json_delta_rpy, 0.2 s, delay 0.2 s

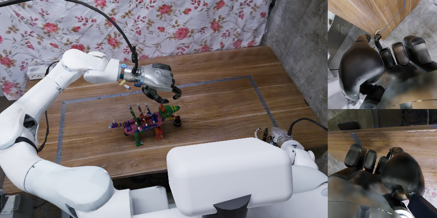R 368 -413 41, 22 26 -94, -76 65 0, 3, tips 6 -165 232, 6 -174 234, 9 -149 145, 31 -152 139, 49 -153 126. L 424 2 345, 5 -36 -93, 10 -92 37, 18, tips -31 157 224, -30 184 221, -17 158 128, 3 162 122, 21 171 111. Camera -174 120 1060, 61 -9 -78, -15 -99 0

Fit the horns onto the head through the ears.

{"right": {"position": {"x": 4.6, "y": 29.2, "z": 17.2}, "rotation": {"roll": 4.8, "pitch": -2.7, "yaw": 4.6}, "grip": 0.00}, "left": {"grip": 0.22}}
